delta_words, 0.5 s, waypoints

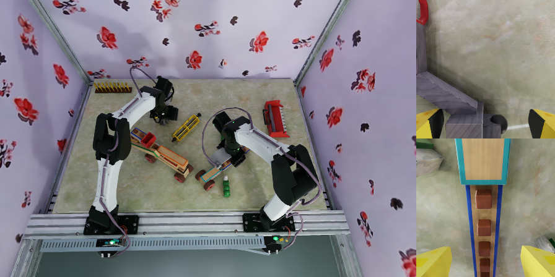R 111 841 376, 3 100 2, -64 0 77, 57. L -184 879 604, 4 96 27, 99 -1 -12, 71. Camera 912, 2 88 48, 100 -2 0

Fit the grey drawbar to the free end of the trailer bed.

R tipaway 0 close 1 L left 7 down 21 near 14 tipnear 3 tipleft 1 open 1
